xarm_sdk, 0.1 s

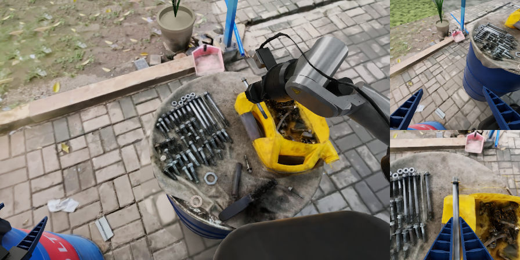R 530 -192 128, 45 12 -88, 25 -97 -1, 10. L 245 410 211, 76 -31 -58, -39 -92 -1, 101. Camera 139 51 732, 44 -6 -89, -14 -99 0
right.set_servo_cartesian([530.3, -192.4, 128.5, -179.6, -28.1, 14.1])
right.set_gripper_position(83)
left.set_servo_cartesian([245.1, 410.1, 211.4, -178.8, -54.7, -23.8])
left.set_gripper_position(850)

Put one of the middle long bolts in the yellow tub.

right.set_servo_cartesian([507.8, -258.3, 123.2, -180.2, -27.9, 9.9])
right.set_gripper_position(0)
